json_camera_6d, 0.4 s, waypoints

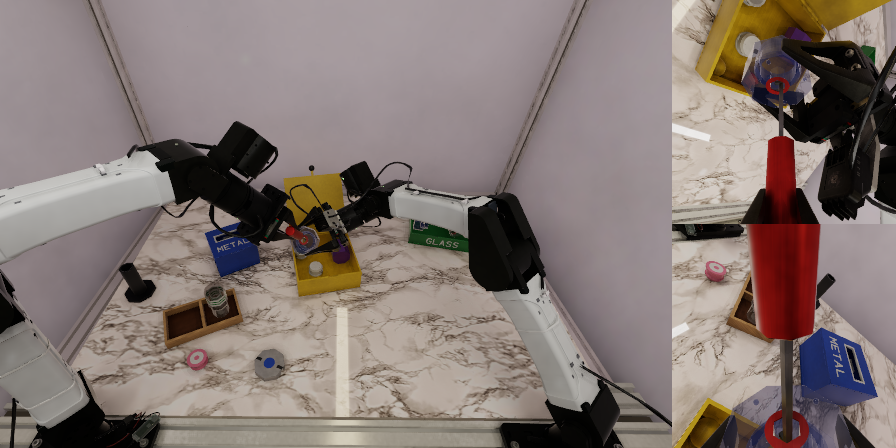R -73 39 725, -89 45 3, -44 -87 21, 61. L -87 15 615, 51 40 76, 54 -84 8, 18. Camera 643, 2 -76 -65
{"right": {"position": [-0.073, 0.039, 0.725], "rotation": [-0.123, -0.176, -0.977, -0.437, -0.874, 0.212], "gripper": 0.061}, "left": {"position": [-0.087, 0.015, 0.615], "rotation": [-0.671, -0.371, 0.642, 0.538, -0.840, 0.078], "gripper": 0.018}}

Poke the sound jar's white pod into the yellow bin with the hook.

{"right": {"position": [-0.073, 0.041, 0.728], "rotation": [-0.131, -0.181, -0.975, -0.439, -0.871, 0.221], "gripper": 0.020}, "left": {"position": [-0.093, 0.015, 0.595], "rotation": [-0.664, -0.375, 0.646, 0.551, -0.831, 0.083], "gripper": 0.000}}
